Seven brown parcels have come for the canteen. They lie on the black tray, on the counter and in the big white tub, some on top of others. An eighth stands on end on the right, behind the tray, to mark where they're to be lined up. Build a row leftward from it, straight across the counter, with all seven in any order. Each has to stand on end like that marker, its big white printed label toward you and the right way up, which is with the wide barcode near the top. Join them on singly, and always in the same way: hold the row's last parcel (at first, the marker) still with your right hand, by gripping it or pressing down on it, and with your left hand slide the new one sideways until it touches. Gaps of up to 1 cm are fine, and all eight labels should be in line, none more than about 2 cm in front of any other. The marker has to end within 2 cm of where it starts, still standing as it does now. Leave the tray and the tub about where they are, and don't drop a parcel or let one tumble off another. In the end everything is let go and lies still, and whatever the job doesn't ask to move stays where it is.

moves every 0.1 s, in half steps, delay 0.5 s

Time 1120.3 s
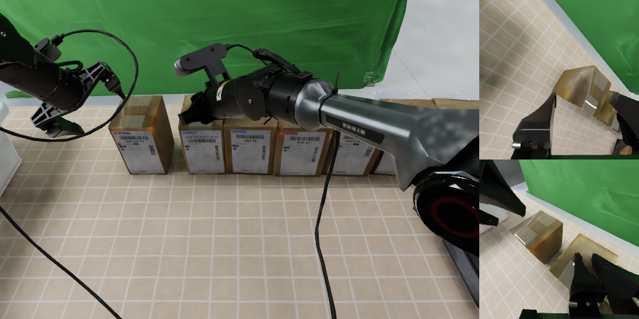C548 R478590366451563560579503561023 L432586361513585551572457554094

R502504498 L509598511473468448500
R502504498 L513598511474472456500
R500504498 L515580509481482469500
L517564509486488481500
L512538505491494491500
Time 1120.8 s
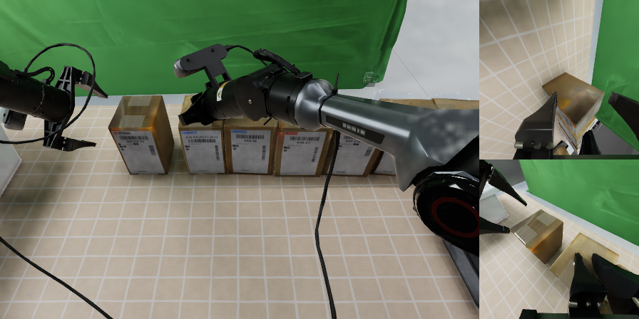C548 R478590366451563560579504561023 L425598364529581551516444581092

L510520501495498494500
L508508499
L508504499
L508504499
L508504497
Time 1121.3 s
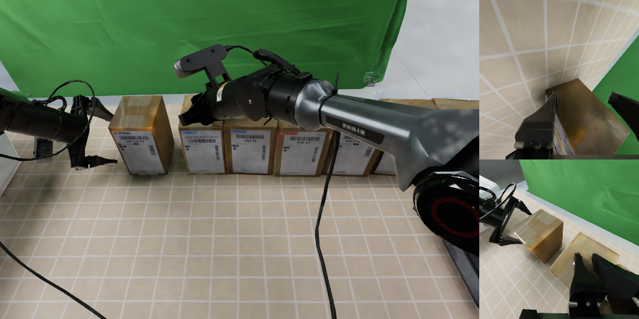C548 R478590366451564560579504561023 L426615366539580546490454588092

L506504497
L506504497
L506502497
L504502498
hold
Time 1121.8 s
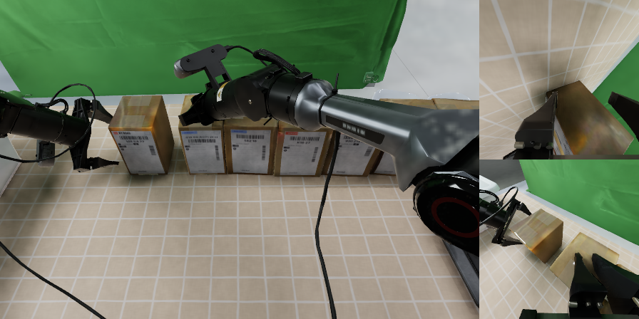C548 R478590366451564560579504561023 L426616366540580546489455589092

hold
hold
L510500501500502500500
L522500502500504500500
L538500501502508500500
L546500502502510500500
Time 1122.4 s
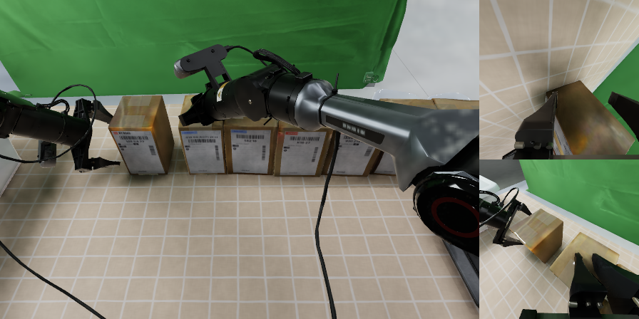C548 R478591366451564560579504561023 L427616366540579546488455589092

L552500498502512500500
L554500495500512498500
L554500493500512498500
L554502493500512498500
L546502494500510498500
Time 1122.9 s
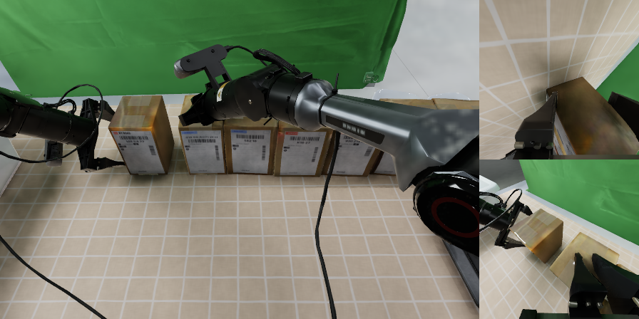C548 R478591366451564560579504561023 L431616366542579544491455589092

L538502495500508500500
L522500496
L510500499
L496500498498498500500
L484500499
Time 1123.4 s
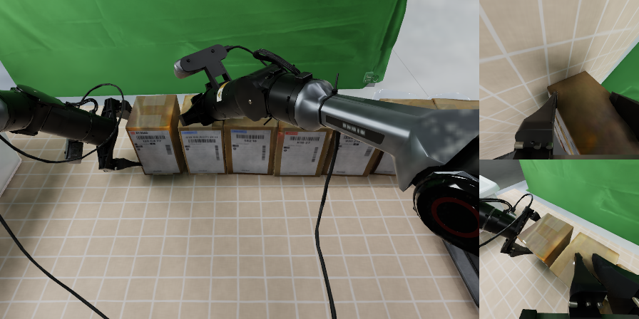C548 R478591366451564560579504561023 L442616366546579541499454589092

L472500498498494500500
L464500499498492500500
L470500497498494500500
L480500496
L492500495
L494498497
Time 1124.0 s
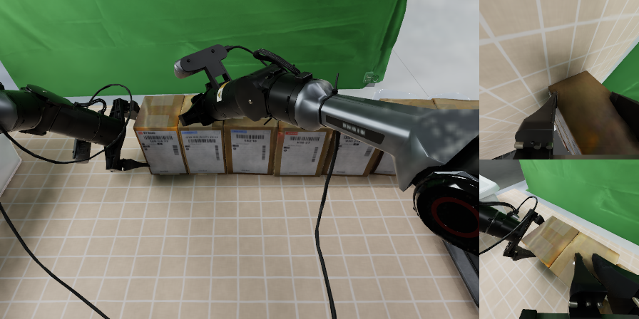C548 R479591366451564560579504561023 L445616366547578540501454589092

L496498496
L496498496
L496498496
L496498496
L498498498
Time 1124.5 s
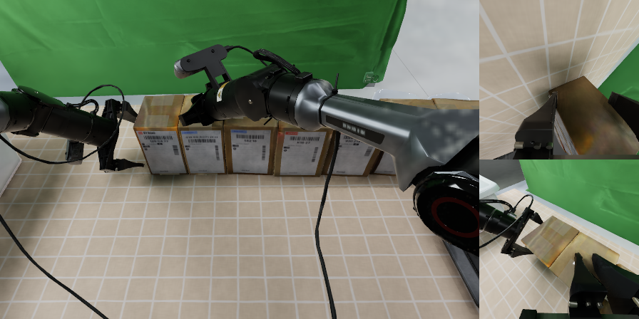C548 R479591366451564560579504561023 L441617366546579541498455589092

hold
hold
hold
hold
hold
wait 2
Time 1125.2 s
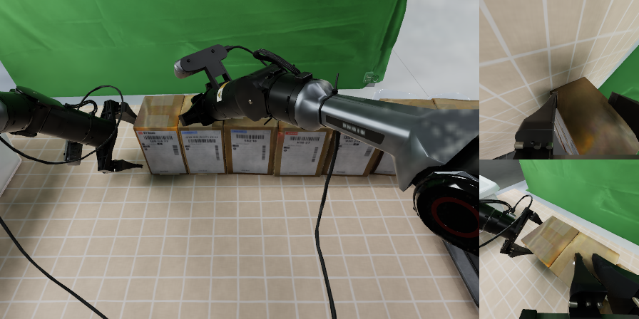C548 R479591366451564560579504561023 L441617365546579541498455589092

R500486502504500502500
R500472502506500503500
R504454502508500505506
R508436501511500507506
R538424499513504511519
R564412496517506515516
R608410491520516522524
R637410486525526528517
R657422480527536530523
R665432478528544528516
R666442474532550523524
R666448470532554519517
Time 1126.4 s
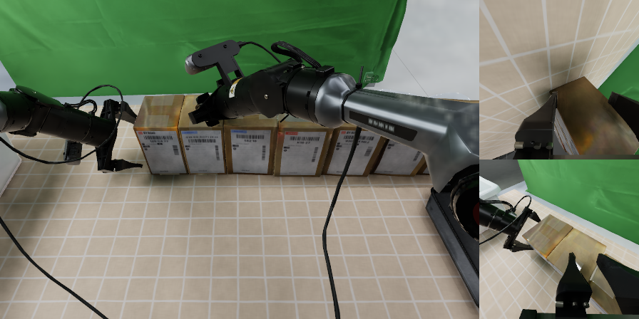C548 R486587363452563560581505559047 L441617365546579541498455589092

R672456465531562513516
R675464463527566512509
R677476457521570510505
R677488453515572511500
R674500447509576511500
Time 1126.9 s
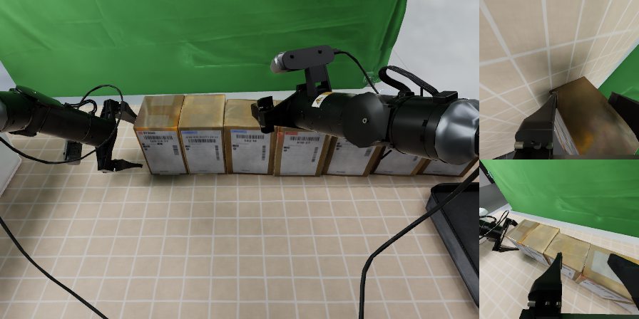C548 R515581356459553574590513541083 L441617365546579541498455589092

R674512443507578511500
R669522439503580508500
R669528435499580506500
R665534430494580503500
R660538424492580499500
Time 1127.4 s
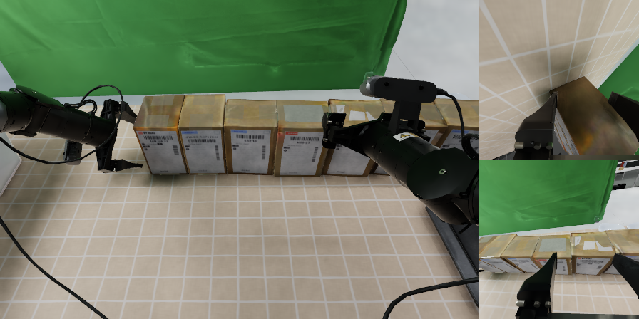C548 R551582344495544590598519496099 L441617365546579541498455589092

R656542418487580493500
R653550412483580489500
R645550413481574486500
R637548416481570486500
R607532439487552487500
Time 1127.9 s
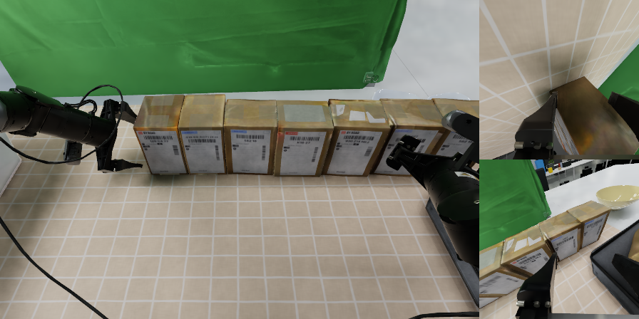C548 R584593331538550578581523446099 L441617365546579541498455589092

R581518457491536489500
R548500478497520490500
R529490491501510490500
R518484498501504490500
R514482501501504490500
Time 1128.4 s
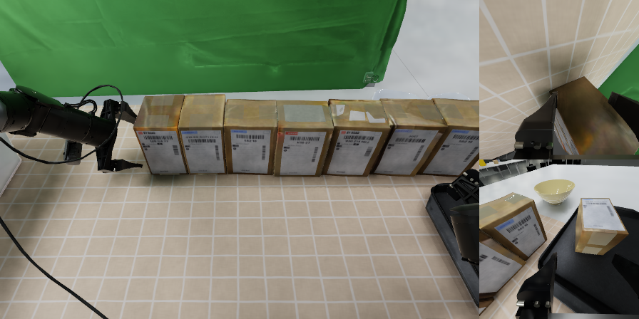C548 R613606313571557542546508412099 L441617365546579541498455589092

R514482501501504492500
R514482501501504492500
R510484501501502494500
R506488503
R503492506
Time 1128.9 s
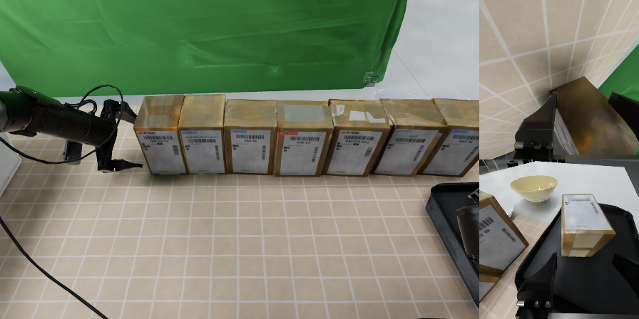C548 R619610309575557533537505407099 L441617365546579541498455589092

R501494506
R500496504
hold
hold
hold
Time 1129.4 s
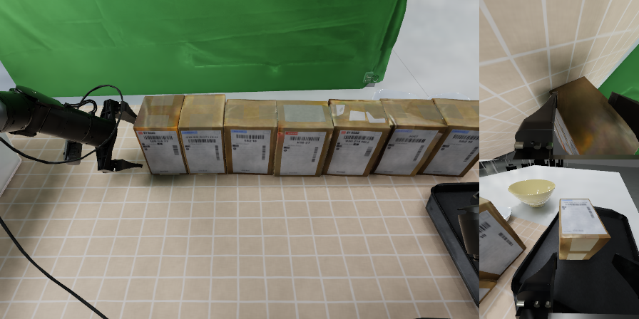C548 R621608308577555531535503406099 L441617365546579541498455589092

R506504503
R515508507
R521514510
R525522514
R525526516500498502500
R524528518
R528530518
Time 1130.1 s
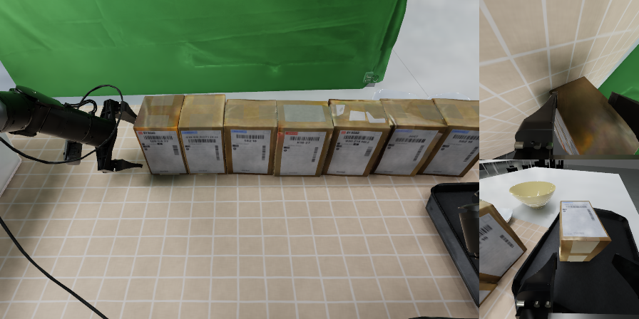C548 R622607309578554531535503407099 L441617365546579541498455589092

R534534519
R536536519
R536536521
R521526514500498504463
R507518507500500504463
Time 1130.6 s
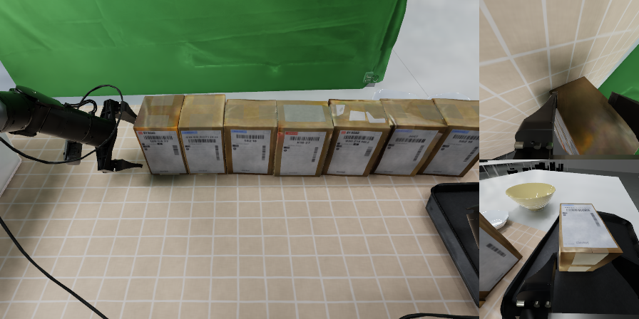C548 R628610311579552531536502407099 L441617365546579541498455589092

R498514502500500504477
R496514500501500506481
R496514500501500506481
R496514500501502506481
R496512500
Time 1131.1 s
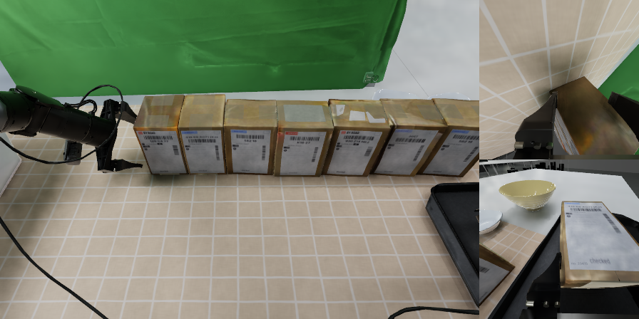C548 R635614315579552532536503407084 L441617365546579541498455589092

R496510500
R496496498
R496482498
R492464499504498504490
R486448501510498503490
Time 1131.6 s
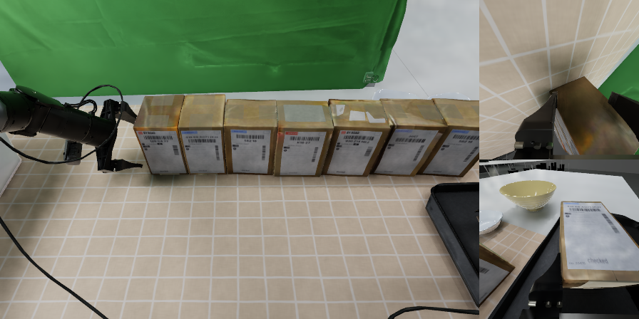C548 R636614315579552533537503407082 L441617365546579541498455589092

R468410503530490499490
R452376502548486494490
R421358511560468493490
R399352519565452490490
R374366529555432483490
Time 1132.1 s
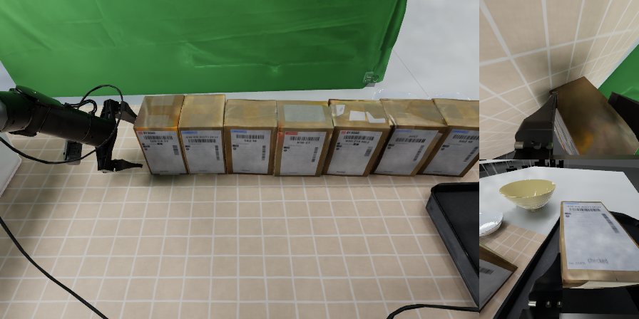C548 R635612315577554533536505407082 L441617365546579541498455589092

R357382536544420478490
R337408538527410470490
R326428535517406462490
R320448528510408453490
R317462518505408447490
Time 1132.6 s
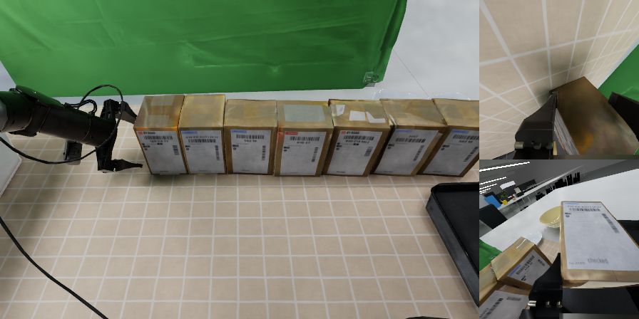C548 R621590318568538562551536422082 L441617365546579541498455589092

R318472504507410443490
R317478494509412441490
R316486480513412443490
R315492470517410444490
R318506464516410450490
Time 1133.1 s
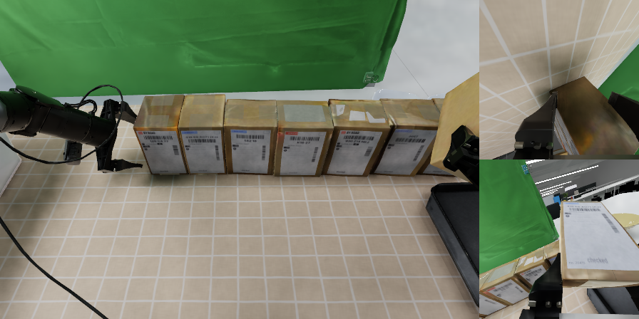C548 R587576327521519596592530474082 L441617365546579541498455589092

R318516458512408459490
R323530453505410469490
R329542449496412476490
R339564448483420483490
R351578449473430488490
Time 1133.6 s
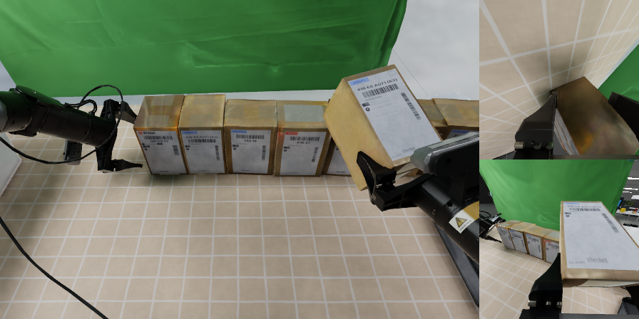C548 R549578324466522592593493536082 L441617365546579541498455589092

R369592453465444493490
R388598456461456495490
R419576465472470500490
R443552473482480506490
R466514483495488508490
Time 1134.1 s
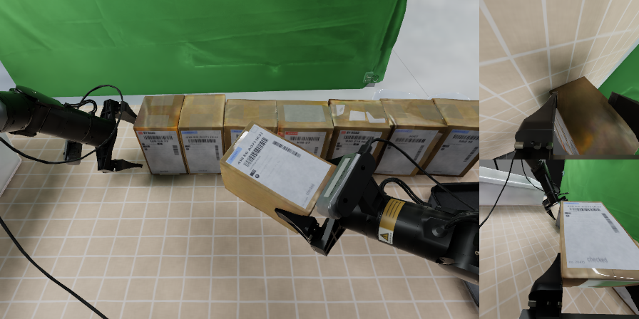C548 R515593315428542555553483583082 L441617365546579541498455589092

R477492490503492510490
R485488491505494506490
R487488493505494506490
R489488493505494506490
R489488493504496504490
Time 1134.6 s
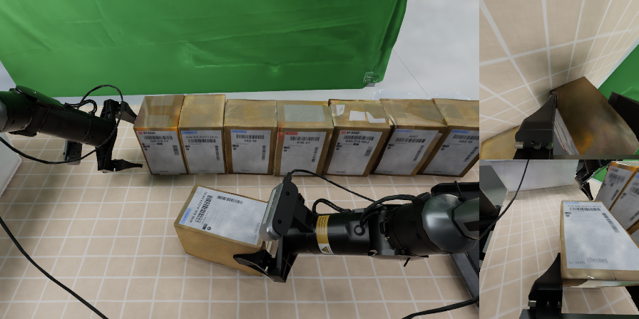C548 R499614308421556526533503594082 L441617365546579541498455589092

R491488493504496504490
R494488497
R498490500
R498490500
R500492502
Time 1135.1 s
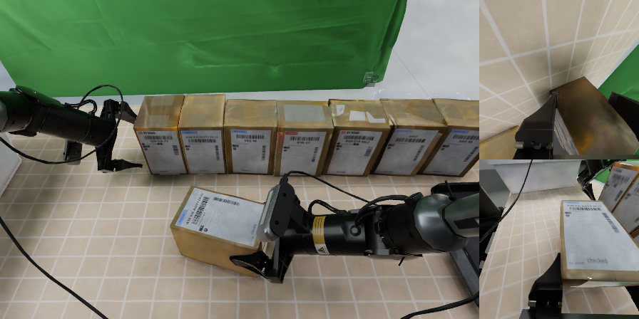C548 R498614308420555524532504595082 L441617365546579541498455589092

R500494502
R500496502
R500496500
hold
hold
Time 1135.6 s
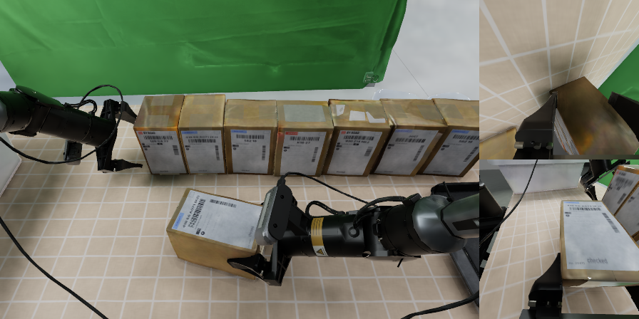C548 R497614307419554523530503595082 L441617365546579541498455589092

hold
hold
hold
R502504500 L498488496
R504510500 L494476495500498500500
R504518500 L491448487500494500500
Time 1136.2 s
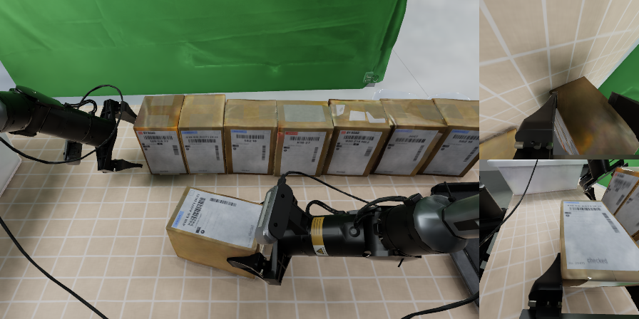C548 R496613307419554524530503595082 L441617365546579541498455589092

R502526500 L488428479500490498500
R502526500498500498505 L495412468497490494506
R502520500 L503410460495492492506
R504516500498500498518 L525420444491502493506
R504516500496500498518 L542430432488512495500
R514510497496500496510 L568446410482524502500
R528508494495502494500 L591458392478534506500
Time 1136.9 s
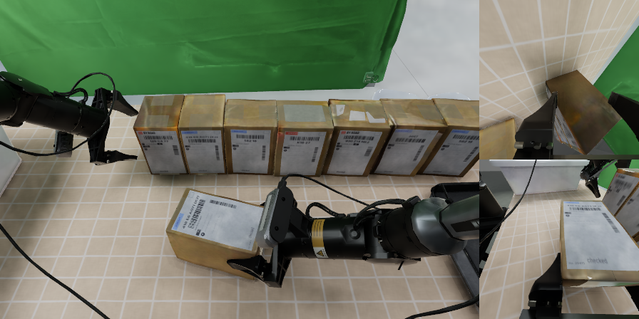C548 R496614306419553524529502596082 L440607364545578543495454588093

R553494485495502494500 L608478376473536508500
R572478478495500494500 L613496370467534511500
R578472475495500494500 L613522370459528512500
R574472476 L613538372455522512500
R562464497504504498500 L604554381455516512500
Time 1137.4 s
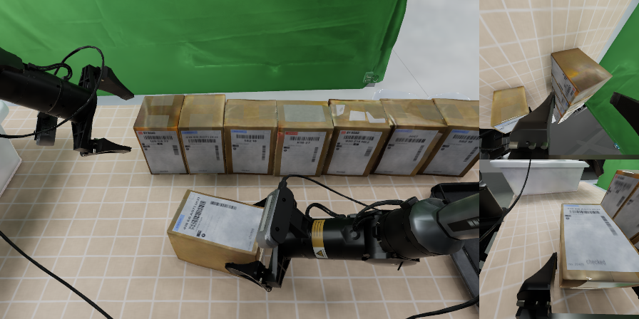C548 R497614307418552524529502596099 L447590351550579536499459591099

R554456519510510499500 L599560387455512512500
R545438556522520496478 L571556416465508509500
R541422583530526495478 L547552438472506506500
R530414618533536491470 L523536466484502503500
R522412641533542489480 L511524485490500501500
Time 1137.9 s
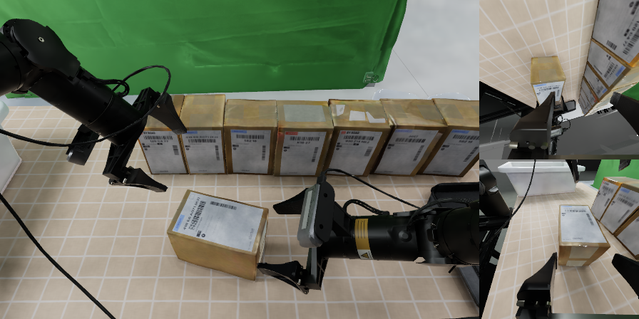C548 R510606304418552525530501595099 L472590326549587505522482596099

R510420658523552492472 L505514494494498501500
R498424663516556495480 L506512497
R489444670498564500473 L504512498
R485462672483570508482 L504512498
R482488664463570513492 L504510498
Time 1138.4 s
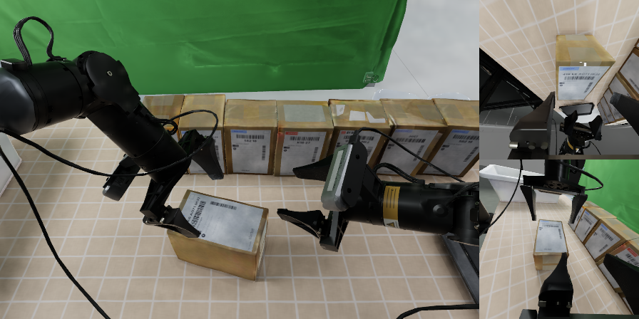C548 R516590318423545546543483589063 L484597312545588487528500596099

R481508654451566516500 L504506498
R481524634443552519500
R480536612444538521500
R480542576451520518500
R486540549463510513500
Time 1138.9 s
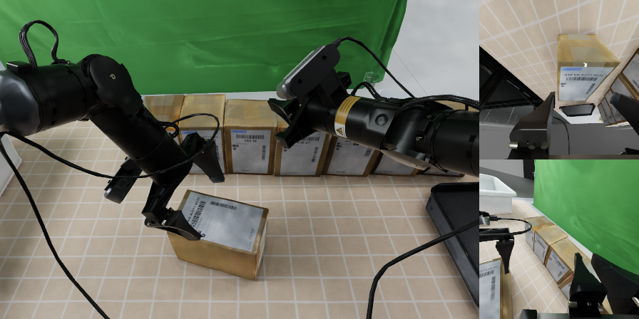C548 R513572352447538576574478563023 L484598311545588485528502596099

R500534526476504504500
R505528512486502499500
R506524503492502497500
R508522503494502497500
R508522503494502497500
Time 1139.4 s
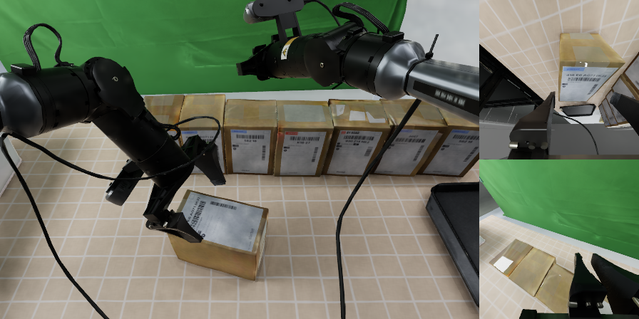C548 R507572378463554575591507540023 L484599311545588484528503596099

R506522503494502495500
R506520503494502497500
R506514501
R504504502
hold
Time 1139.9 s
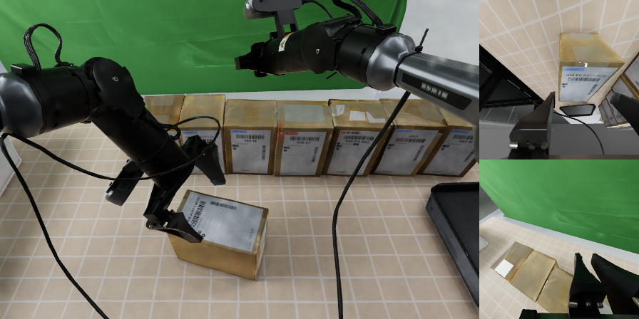C548 R507573380462557573591512539023 L484599311545588485528503596099

hold
hold
hold
hold
L504508500
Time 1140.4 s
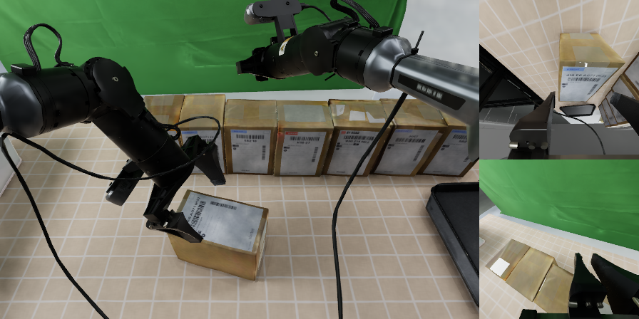C548 R508576380463560571592511538023 L484599311545588485528503596099

L508516497
L514524495
L518528494
L518530494
L518530494
L520532496
L520532496
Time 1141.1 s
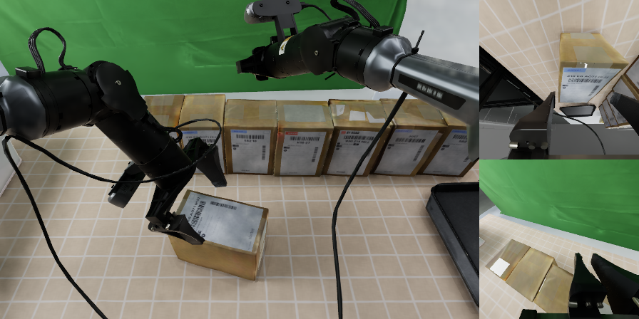C548 R508576380464560571592511538023 L485600311545588484528503596099

L522536496
L522538496
L516526497502502498463
L508514499502502498463
L502504502502502500477
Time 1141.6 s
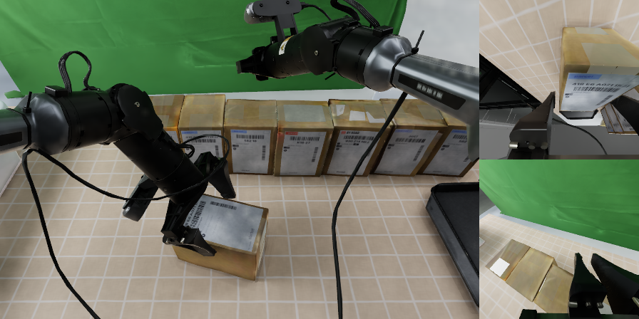C548 R508576380464560571592511538023 L489607309545588484527504596099

L500502500500502500481
L502502498500502500481
L500502498500502500481
hold
L502500498
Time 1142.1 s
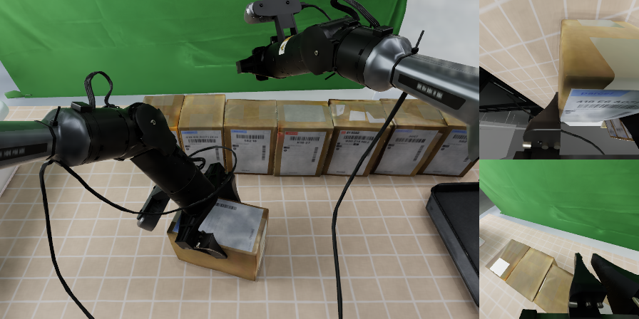C548 R508576380464560571592511538023 L492612309545588485526503596082

L502488498
L500476500
L484464505504504504490
L469454511509506507490
L424442525525512514490
L387436536540516521490
L353440547553522528490
L335450546557526535490
L327460547560532543490
L324466551562536547490
L333474561565544553490
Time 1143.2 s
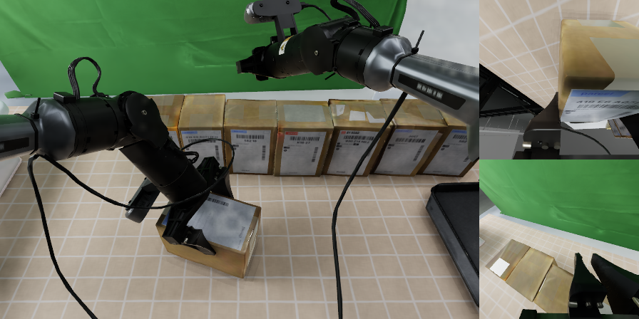C548 R508576380464560571592511538023 L486607310540591488532498595082

L341480570567550556490
L367486582565556559490
L386490592563560559490
L415494604563560555490
L435500612563560551490
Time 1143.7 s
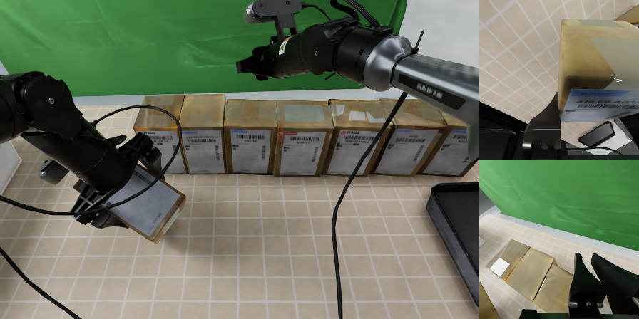C548 R508576380464560571592511538023 L454599319517597517555476580082

L460512622564554543490
L477520630566550538490
L493520625567542534490
L500516618567536532490
L498504589554520523490
